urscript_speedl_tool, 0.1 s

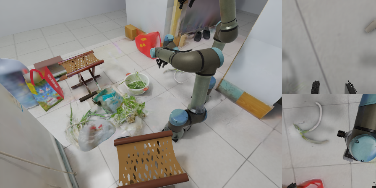R 313 316 1112, -10 98 18, -87 0 -50, 87. L 199 827 1106, -9 99 9, 97 7 22, 32. Camera 1014, 0 74 67, 100 0 0

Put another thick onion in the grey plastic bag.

speedl(in_tool([0.000, 0.000, 0.000, 0.00, 0.00, 0.00]), a=5) # right
rq_move(1) # right
speedl(in_tool([0.063, 0.245, 0.096, -0.16, -0.13, 0.69]), a=5) # left
rq_move(163) # left
